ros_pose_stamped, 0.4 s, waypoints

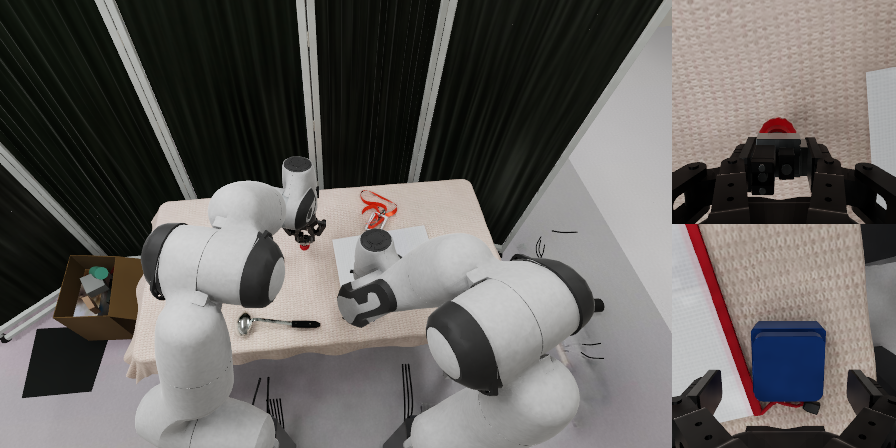R 361 -75 78, 0 0 -100, -100 9 0, 85. L 561 111 93, -3 1 -100, -1 -100 -1, 32. Camera -105 11 1156, 56 0 -83, 0 -100 0
right_pose: {position: {x: 0.3608, y: -0.0747, z: 0.0778}, orientation: {x: 0.675, y: -0.738, z: 0.001, w: 0.001}}
right_gripper: {position: 0.0849}
left_pose: {position: {x: 0.5609, y: 0.1112, z: 0.0930}, orientation: {x: -1.000, y: 0.003, z: 0.014, w: 0.004}}
left_gripper: {position: 0.0325}

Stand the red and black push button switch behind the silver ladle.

right_pose: {position: {x: 0.3606, y: -0.0749, z: 0.0776}, orientation: {x: 0.675, y: -0.738, z: 0.001, w: 0.001}}
right_gripper: {position: 0.0850}
left_pose: {position: {x: 0.4630, y: 0.1830, z: 0.0920}, orientation: {x: -0.999, y: -0.041, z: -0.001, w: 0.000}}
left_gripper: {position: 0.0000}
